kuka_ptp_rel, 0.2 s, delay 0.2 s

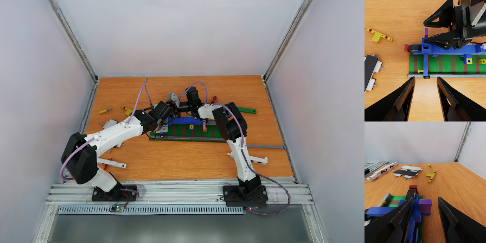R joints 28 135 87 22 -56 -22, 429 90 87, 3 97 -24, 100 -4 -1, 47. L joints -43 87 65 -43 -19 -36, 298 103 141, 51 -4 -86, -5 -100 1, 42. Camera -173 -9 944, 52 0 -85, 0 -100 0

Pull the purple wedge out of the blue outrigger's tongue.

R: PTP_REL {A1 0.08, A2 0.21, A3 0.15, A4 0.02, A5 0.19, A6 -0.02}
R: GRIP(46.3)
L: GRIP(42.4)
